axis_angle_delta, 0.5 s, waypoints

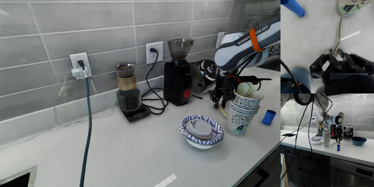R 688 36 16, -7 0 -100, -15 99 1, 37. Camera 85 400 429, 88 6 -47, 4 -100 -6

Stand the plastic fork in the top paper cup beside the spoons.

position: -0.2 -0.1 0.0; rotation: -0.61 -0.78 0.10 1.3; gripper: 3.6
